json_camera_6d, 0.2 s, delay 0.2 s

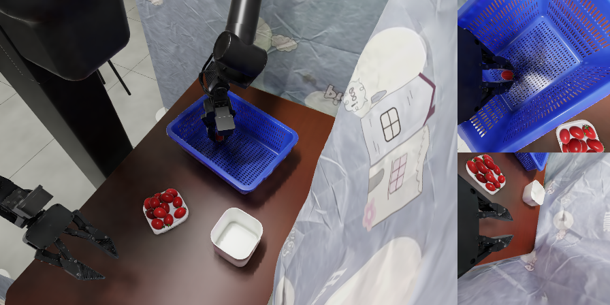R -254 233 592, 68 66 31, -38 68 -62, 40. L -32 -53 963, -1 56 83, -98 16 -12, 27. Camera 803, 0 -57 -82
{"right": {"position": [-0.254, 0.233, 0.592], "rotation": [0.621, -0.306, -0.721, -0.385, 0.683, -0.621], "gripper": 0.040}, "left": {"position": [-0.032, -0.053, 0.963], "rotation": [0.196, 0.815, -0.545, -0.980, 0.158, -0.116], "gripper": 0.027}}

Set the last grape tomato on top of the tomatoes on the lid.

{"right": {"position": [-0.254, 0.233, 0.592], "rotation": [0.621, -0.305, -0.722, -0.385, 0.683, -0.621], "gripper": 0.039}, "left": {"position": [-0.050, -0.067, 0.860], "rotation": [0.402, 0.756, -0.516, -0.916, 0.330, -0.230], "gripper": 0.023}}
